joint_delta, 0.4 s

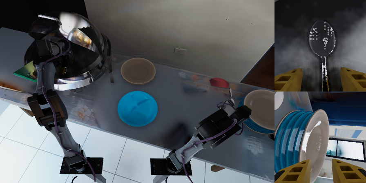R joints -59 105 43 49 -5 -93, 267 -641 142, 58 -78 -22, 15 -16 98, 25. L joints 20 111 106 -38 14 12, 518 374 249, 75 1 -66, 3 -100 1, 48. Camera -166 -40 941, 56 -1 -83, 1 -100 2

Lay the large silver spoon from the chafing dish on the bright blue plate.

R464545501511551527499 L500500500500500500499
